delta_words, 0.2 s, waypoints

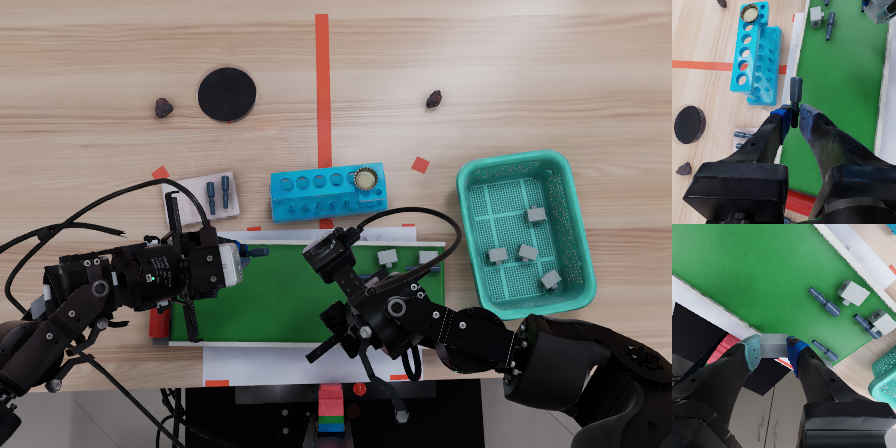R 36 758 18, -11 99 3, 79 7 60, 23. L -106 725 83, 68 68 25, 15 20 -97, 8. Camera 856, 1 99 17, 100 -1 0

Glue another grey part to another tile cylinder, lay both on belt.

R right 2 down 6 near 5 ccw 1 tipright 2 close 11 L right 0 tipaway 0 close 8
